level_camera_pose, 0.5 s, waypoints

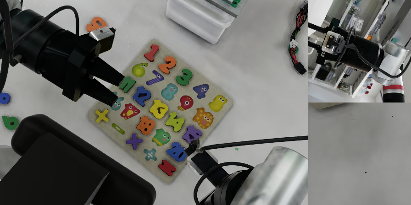R 126 750 -53, -10 99 -8, 79 13 60, 31. L -72 630 138, 85 0 -53, 27 -86 44, 42. Camera 826, 0 98 18, 100 0 0
R531687237490599492579513560031 L482658284585500447527414544042

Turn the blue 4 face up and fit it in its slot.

R507684231442578476552558563020 L482658284585500447527414544041
